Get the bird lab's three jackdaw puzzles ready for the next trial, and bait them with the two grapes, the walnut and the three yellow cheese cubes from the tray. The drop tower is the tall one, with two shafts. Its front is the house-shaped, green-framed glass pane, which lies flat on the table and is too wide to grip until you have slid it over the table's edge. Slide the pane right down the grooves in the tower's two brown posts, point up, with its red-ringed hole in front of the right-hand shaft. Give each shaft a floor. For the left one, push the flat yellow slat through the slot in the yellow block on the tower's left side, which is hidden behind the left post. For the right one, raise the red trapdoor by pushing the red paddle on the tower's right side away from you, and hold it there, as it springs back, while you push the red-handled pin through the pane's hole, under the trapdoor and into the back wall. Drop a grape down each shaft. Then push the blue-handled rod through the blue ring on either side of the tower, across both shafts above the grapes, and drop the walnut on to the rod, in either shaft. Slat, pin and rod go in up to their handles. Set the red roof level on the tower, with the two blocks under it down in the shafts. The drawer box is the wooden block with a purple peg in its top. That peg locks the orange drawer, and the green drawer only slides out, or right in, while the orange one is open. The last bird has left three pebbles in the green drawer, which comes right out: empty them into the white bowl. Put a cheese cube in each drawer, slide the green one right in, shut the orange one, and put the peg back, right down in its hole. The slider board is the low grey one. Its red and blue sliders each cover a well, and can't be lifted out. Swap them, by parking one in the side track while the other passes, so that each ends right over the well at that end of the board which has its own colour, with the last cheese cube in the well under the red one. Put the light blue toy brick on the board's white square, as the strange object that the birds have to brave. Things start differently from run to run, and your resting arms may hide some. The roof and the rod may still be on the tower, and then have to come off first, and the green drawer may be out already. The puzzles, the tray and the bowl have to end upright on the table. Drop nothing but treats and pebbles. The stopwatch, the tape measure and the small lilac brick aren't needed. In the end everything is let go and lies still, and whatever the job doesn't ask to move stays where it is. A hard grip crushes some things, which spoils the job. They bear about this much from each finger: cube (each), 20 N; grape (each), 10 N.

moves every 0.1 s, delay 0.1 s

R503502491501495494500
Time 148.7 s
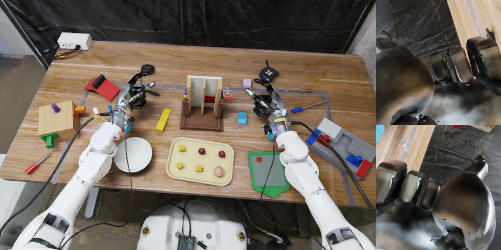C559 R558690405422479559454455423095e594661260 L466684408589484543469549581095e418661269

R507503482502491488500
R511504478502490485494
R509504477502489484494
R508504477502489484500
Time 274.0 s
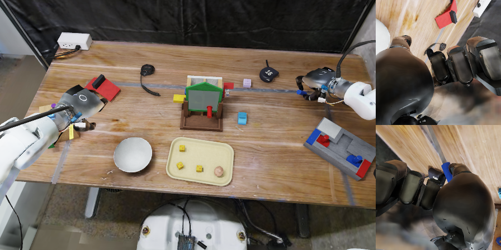C559 R607690401486596523514525404014e619633271 L430663357480593530523475594035e391644235

R497484499501506518490
R497485499501506518490
R497487499500506518490
R498488499500506518490
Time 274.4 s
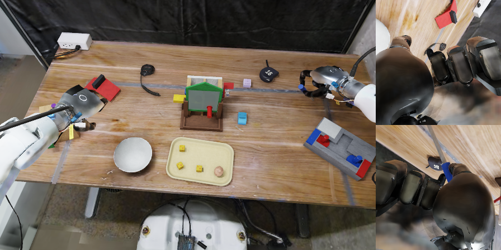C559 R605683400463589527500529404014e618635269 L430663357480593530523475594035e391644235

R497489499500507518490
R497490499500507518490
R495490498499507518490e499507491
R495490498499507518490e499507490
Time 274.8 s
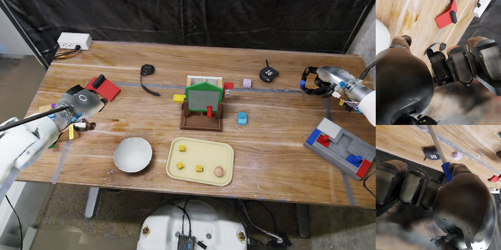C559 R603678400443576532483527405014e617639266 L430663357480593530523475594035e391644235

R495492498499506517490
R494493498498507517490
R495493498498507517490
R494492498498507517490
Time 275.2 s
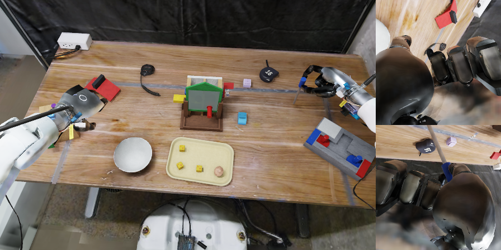C559 R601675399429560537468520407014e616643262 L430663357480593530523475594035e391644235

R494494498497508517490
R493493498497508517490
R496496498499504510490
R499498499500501503490
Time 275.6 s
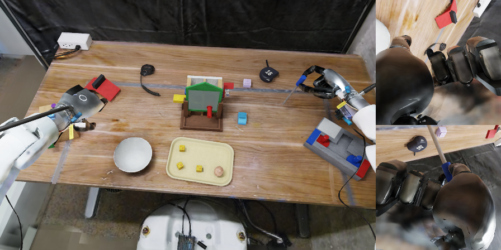C559 R598673399421544543456508411014e613648257 L430663357480593530523475594035e391644235

R501497501
R501498501
R500498501
R500498501
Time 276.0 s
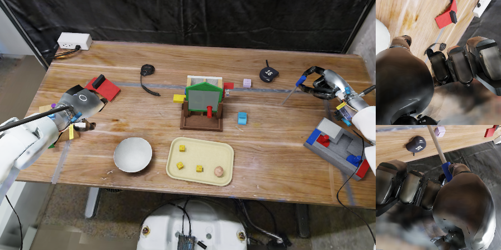C559 R598672399421543544455507411014e612649256 L430663357480593530523475594035e391644235

R500498501
R500498501
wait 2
R497497500499503507490
R495496499497506514490
R493500497496507517490
R493501496495507517490
R493501496494507517490
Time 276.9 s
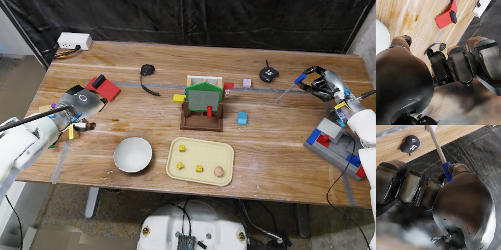C559 R596670399418528549447495415013e609652254 L430663357480593530523475594035e391644235

R494500496495507516490
R494501496495507516490
R493503496494507517490
R493504497493507517490
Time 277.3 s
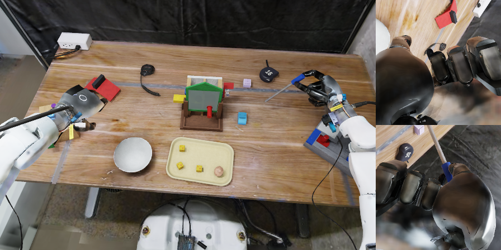C559 R594670398418511556443475422013e604657250 L430663357480593530523475594035e391644235

R493504497493506516490
R493504497493506516490
R494504497493506516490
R493505497493506516490
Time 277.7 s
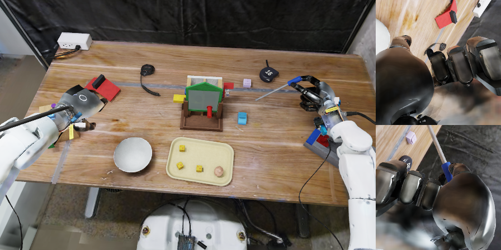C559 R591671397423497563445454430013e598662248 L430663357480593530523475594035e391644235

R494506497493506516490
R493508497492505517490
R494509497492505517490
R494509497492505516490
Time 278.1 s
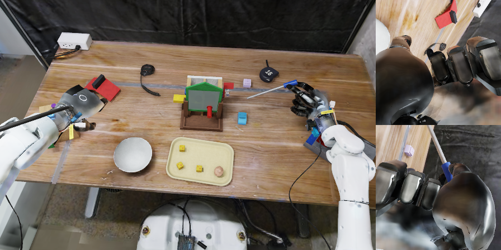C559 R588674397430486570453435440013e591665247 L430663357480593530523475594035e391644235

R494508498492504516490
R494509499492504516490
R495510499492504516490
R495512499492503517490
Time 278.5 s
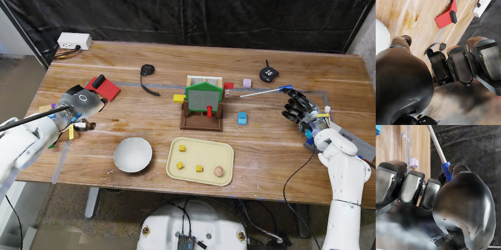C559 R585679396439478576468419451013e584668249 L430663357480593530523475594035e391644235

R496514499491503517490
R496516499491503517490
R494515499492503516490e489501507
R497510500495502509490e495500504
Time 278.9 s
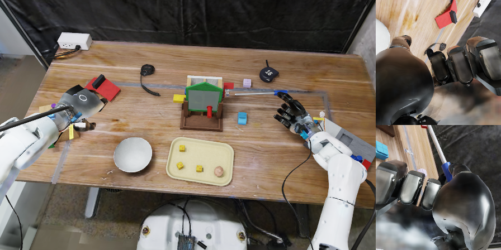C559 R582684395448473581488408462013e578669251 L430663357480593530523475594035e391644235

R495508500497501504490
R493506501498500503490
R491506500
R492506500499500502490
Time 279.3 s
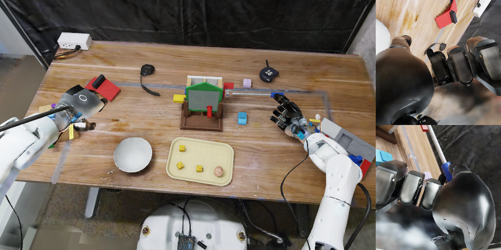C559 R580687395451472583495406465013e576669252 L430663357480593530523475594035e391644235

R491506500
R491506500499500502490
R492507499
R493506499498500502490
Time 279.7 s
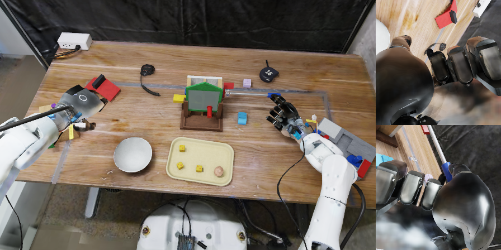C559 R577688395452471583497406466013e574670253 L430663357480593530523475594035e391644235

R496505499
R498503499
hold
hold
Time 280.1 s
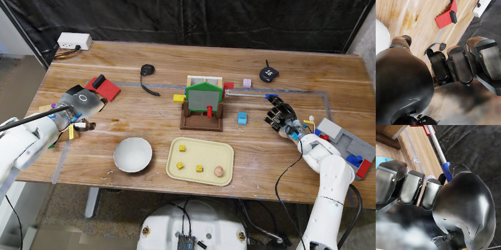C559 R576689395453472583498406467013e573670253 L430663357480593530523475594035e391644235

hold
R497500500501499499490
R494499501
R494500500
R494501499500498500490
R493500499
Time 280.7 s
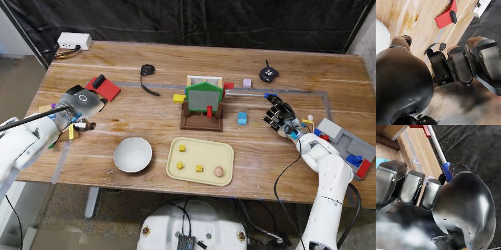C559 R575689396452471583498406466013e573670253 L430663357480593530523475594035e391644235

R493501500
R493501500
R493500500
R493500500
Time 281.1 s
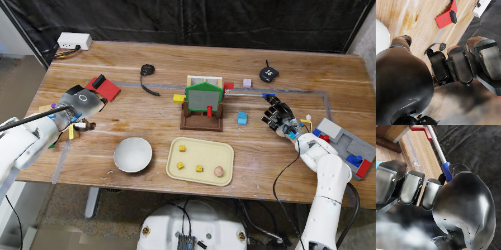C559 R573689396451471582498406466013e573670253 L430663357480593530523475594035e391644235

R493500500
R493501499
R492501499
R490501499
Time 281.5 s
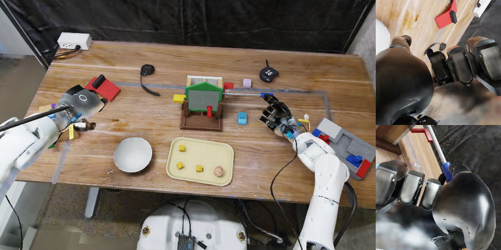C559 R571689396451471582498406466013e572670253 L430663357480593530523475594035e391644235

R488501499
R491500499
R491500499
R491499499
